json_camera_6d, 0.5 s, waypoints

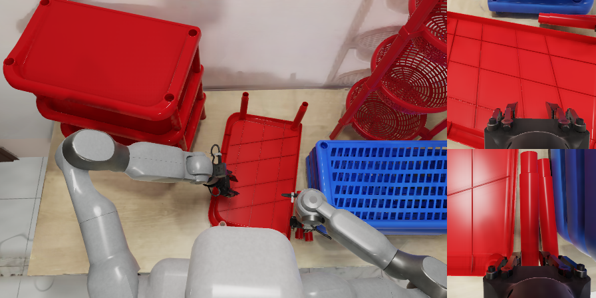R 287 310 1263, 6 47 88, 99 6 -11, 30. L 52 147 1273, 50 28 82, 9 92 -37, 49. Camera 1326, 1 -38 -93
{"right": {"position": [0.287, 0.310, 1.263], "rotation": [0.106, -0.880, 0.464, 0.992, 0.064, -0.106], "gripper": 0.030}, "left": {"position": [0.052, 0.147, 1.273], "rotation": [0.863, -0.257, -0.435, 0.089, 0.925, -0.370], "gripper": 0.049}}

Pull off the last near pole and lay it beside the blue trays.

{"right": {"position": [0.287, 0.316, 1.271], "rotation": [0.116, -0.874, 0.471, 0.990, 0.064, -0.124], "gripper": 0.000}, "left": {"position": [0.052, 0.146, 1.275], "rotation": [0.863, -0.258, -0.435, 0.087, 0.923, -0.375], "gripper": 0.050}}
